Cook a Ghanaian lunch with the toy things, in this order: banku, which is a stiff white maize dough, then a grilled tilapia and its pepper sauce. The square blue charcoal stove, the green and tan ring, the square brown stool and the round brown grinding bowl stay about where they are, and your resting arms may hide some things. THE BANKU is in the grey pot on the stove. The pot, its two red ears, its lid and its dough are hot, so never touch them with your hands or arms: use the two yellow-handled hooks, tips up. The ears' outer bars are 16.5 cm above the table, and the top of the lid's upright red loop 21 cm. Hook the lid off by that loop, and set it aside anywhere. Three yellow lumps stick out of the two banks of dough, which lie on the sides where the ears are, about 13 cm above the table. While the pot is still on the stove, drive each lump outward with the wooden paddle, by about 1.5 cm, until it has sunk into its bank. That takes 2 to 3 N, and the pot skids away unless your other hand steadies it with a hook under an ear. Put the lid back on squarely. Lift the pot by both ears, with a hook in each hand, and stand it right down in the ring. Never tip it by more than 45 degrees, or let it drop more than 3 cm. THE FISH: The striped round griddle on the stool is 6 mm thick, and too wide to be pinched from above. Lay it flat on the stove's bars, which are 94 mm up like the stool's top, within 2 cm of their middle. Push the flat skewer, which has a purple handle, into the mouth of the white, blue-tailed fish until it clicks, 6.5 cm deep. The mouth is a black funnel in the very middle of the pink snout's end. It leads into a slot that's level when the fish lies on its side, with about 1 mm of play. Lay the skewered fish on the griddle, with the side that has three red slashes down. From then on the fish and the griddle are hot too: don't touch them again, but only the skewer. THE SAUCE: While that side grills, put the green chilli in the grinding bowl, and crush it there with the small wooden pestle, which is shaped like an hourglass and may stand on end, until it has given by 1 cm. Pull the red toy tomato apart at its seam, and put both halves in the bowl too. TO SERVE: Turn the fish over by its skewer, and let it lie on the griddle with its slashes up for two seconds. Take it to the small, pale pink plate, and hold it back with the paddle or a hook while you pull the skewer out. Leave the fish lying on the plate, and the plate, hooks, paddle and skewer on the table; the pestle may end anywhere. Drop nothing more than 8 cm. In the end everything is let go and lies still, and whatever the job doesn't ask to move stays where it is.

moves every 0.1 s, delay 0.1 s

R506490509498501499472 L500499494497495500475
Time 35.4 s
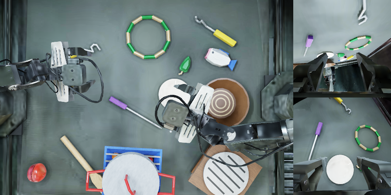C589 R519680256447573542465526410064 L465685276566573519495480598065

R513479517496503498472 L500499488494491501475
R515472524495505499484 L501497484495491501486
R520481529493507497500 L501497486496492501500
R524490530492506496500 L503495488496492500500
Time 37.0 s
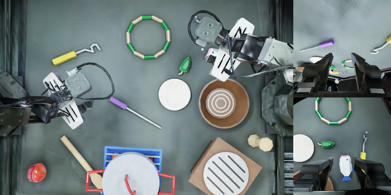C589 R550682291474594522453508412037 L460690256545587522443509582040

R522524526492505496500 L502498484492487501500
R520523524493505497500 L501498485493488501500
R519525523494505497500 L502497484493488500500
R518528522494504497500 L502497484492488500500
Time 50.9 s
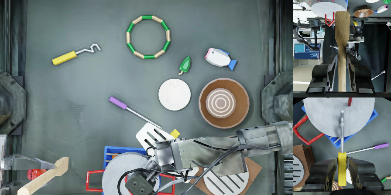C589 R510669222488598486574500433017 L456631215593536493507501600017

R501499497 L502499500
R501499497 L502499500
R502499497 L502499500
R501499497 L502499500
R501499497 L502499500
R501499497 L502499500
R502499498
R502499498
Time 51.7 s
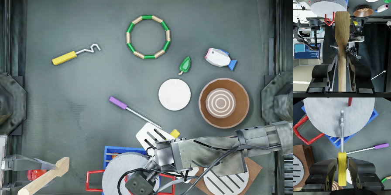C589 R510669222488598486574500433017 L456630215594535494506501600017

R501499497
R501499498
R496498488
R490498479
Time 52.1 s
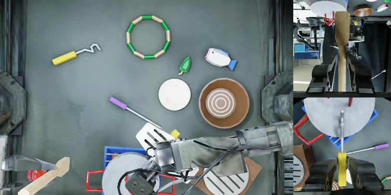C589 R510669222488598486574500432017 L457630215594535494506501600017

R485500474
R484500474
R489499484
R495499492
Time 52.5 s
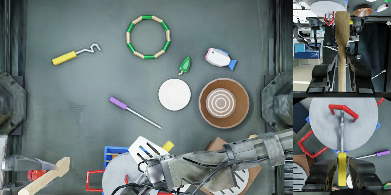C589 R506669214488598486574499433017 L457630215594535494506500600017

R498482499
R499466500
R499453504
R500449508500502501490
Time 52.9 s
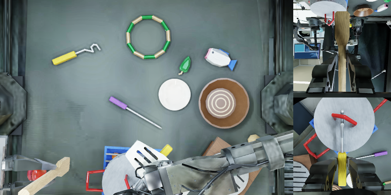C589 R505660213488598486575499433017 L457630215594535494506500600017

R507459518500503501490
R513470528500504500490
R518473534500504501490
R515479525500503501490
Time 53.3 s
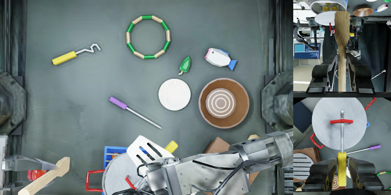C589 R508649220488598487572499431017 L457630215594535494506500600017

R516484525500503501490
R518487528
R522485535499503501490
R518487529499503501490
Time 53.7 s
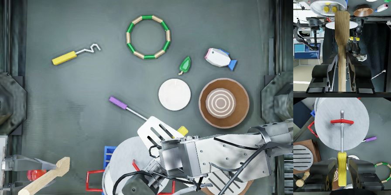C589 R513644230487598487570500429017 L457630215594535494506500600017

R517488528500503500490
R519489529500503500490
R522487535500504500490
R518489528499503500490
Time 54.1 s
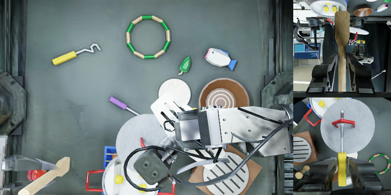C589 R518640240486598488567500426017 L457630215594535494506500600017

R518493527499504499490
R520495529499504499490
R523495534500506500490
R518496527500505500490
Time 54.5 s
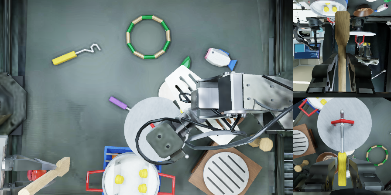C589 R524637251486598488563500423017 L457630215594535494506500600017

R519498527500506500490
R522501529500507500490
R525501535500510500490
R518502527499508500490
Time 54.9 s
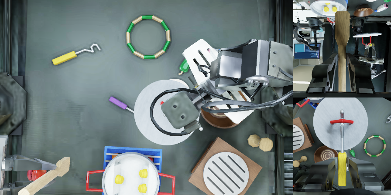C589 R530636260484598490558501419017 L457630215594535494506500600017

R519503526499509499490
R521503527499510499490
R525502532500512499490
R520503525499509500490
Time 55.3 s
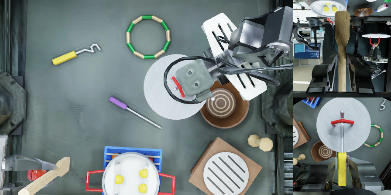C589 R536636270483598491548501412017 L457630215594535494506500600017

R520504525499511500490
R522504528499513500490
R523504531500515499490
R523513531500516499490
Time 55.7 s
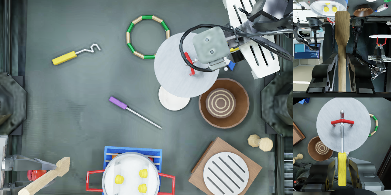C589 R544636281481598494535501406017 L457630215594535494506500600017

R522522529499517499490
R518522524499516500490
R515529520499515499490
R513534517499513499490
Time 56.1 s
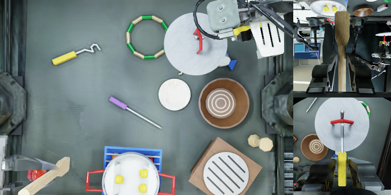C589 R551643291480598498515501401017 L457630215594535494506500600017

R512539517499514500490
R510529513499511500490
R509530512499510499490
R510535513499511498490
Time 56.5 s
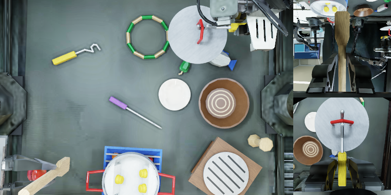C589 R554652296480598500503501400017 L457630215594535494506500600017

R511540516499513499490
R509534513498510499490
R511535513498511498490
R511538513498512498490
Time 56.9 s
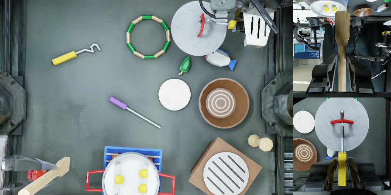C589 R557664301480598503490501401017 L457630215594535494506500600017

R513542515498514499490
R511535512498511499490
R511535512498511499490
R512538512498512499490
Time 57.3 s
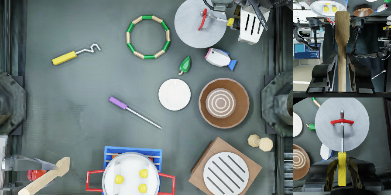C589 R560674305481598505478500403017 L457630215594535494506501600017

R513542514498513499490
R511533511499510499490
R508530507499508499490
R507529504499506499490
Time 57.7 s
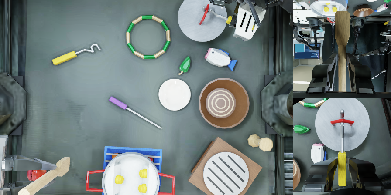C589 R563684310482598507466500406017 L457630215594535494506501600017

R507529503498506499490
R507523502498505499490
R505520501498503499490
R504518499
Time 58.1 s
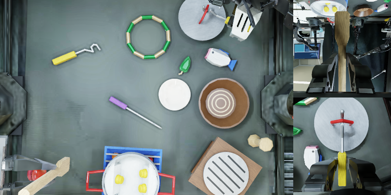C589 R564691312482598508461500408017 L457630215594535494506501600017

R504517498
R504515498
R504515498
R504514497
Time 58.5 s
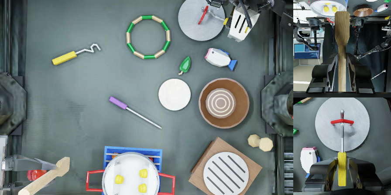C589 R565696312482598508460500408017 L457631215594535494506501600017

R504510497
R504508496
R503505498
R502503499
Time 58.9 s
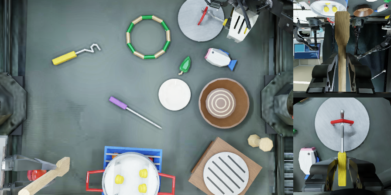C589 R565697312482598508460500408017 L457631215594535494506501600017

R502503499
R501503499
R501503500
R501503500
R501503500
R501503500
R501503500
R501503500
hold
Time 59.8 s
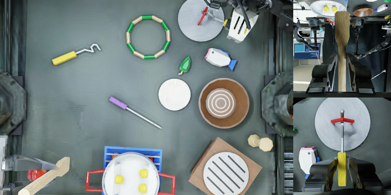C589 R565697311483598507460499408017 L457631215594535494506501600017

hold
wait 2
R502510500
R503519499
R503525498
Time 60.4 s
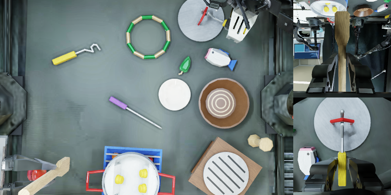C589 R565699312483598507460500408017 L457631215594535494506501600017

R504527496
R504518496
R504510496
R515503490
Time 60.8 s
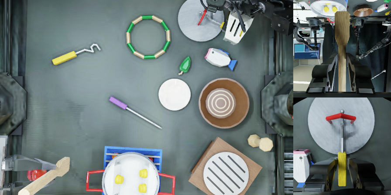C589 R565705312482598507460500408017 L457631215594535494506501600017

R528500485500501500490
R533487479
R532476474500500500490
R516467461499497499490
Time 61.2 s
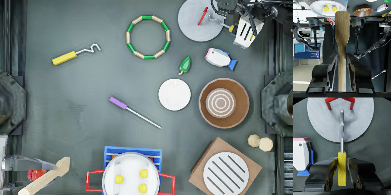C589 R574701307482598508459500409017 L457631215594535494506501600017

R503464451499494499490
R492462446499493499490
R490461447500493500490
R492465447500494500490
